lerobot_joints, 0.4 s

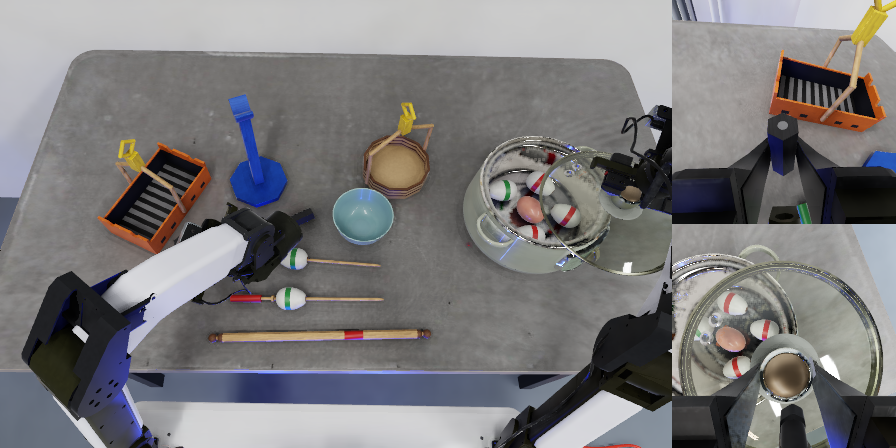R joints -24 105 115 -80 -1 0, 369 -468 224, 27 -14 -95, -42 -91 2, 44. L joints -37 104 73 -68 -54 -120, 321 238 109, 38 71 -59, 93 -31 22, 23. Camera -6 -1 852, 45 -1 -89, 1 -100 2
{"right_j1.pos": -23.8, "right_j2.pos": 105.1, "right_j3.pos": 115.5, "right_j4.pos": -80.3, "right_j5.pos": -0.5, "right_j6.pos": 0.0, "right_grip.pos": 50, "left_j1.pos": -37.1, "left_j2.pos": 104.1, "left_j3.pos": 72.6, "left_j4.pos": -68.1, "left_j5.pos": -53.6, "left_j6.pos": -120.1, "left_grip.pos": 26}

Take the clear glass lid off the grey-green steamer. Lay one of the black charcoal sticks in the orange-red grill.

{"right_j1.pos": -30.5, "right_j2.pos": 102.1, "right_j3.pos": 112.3, "right_j4.pos": -77.8, "right_j5.pos": -1.3, "right_j6.pos": -0.2, "right_grip.pos": 0, "left_j1.pos": -33.3, "left_j2.pos": 101.9, "left_j3.pos": 72.4, "left_j4.pos": -64.3, "left_j5.pos": -49.5, "left_j6.pos": -121.8, "left_grip.pos": 0}
